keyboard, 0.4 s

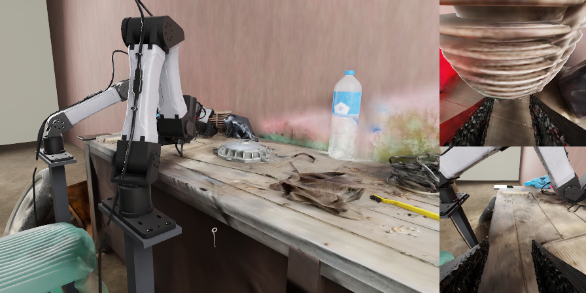R -199 201 988, -58 24 78, 80 -2 60, 58. L -37 269 1462, 53 30 79, 83 1 -56, 50. Camera 292, 0 23 97, 100 -1 0

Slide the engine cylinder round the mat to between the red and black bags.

R> x1 L> a21 r22 s35 k2 e1 j2 z3
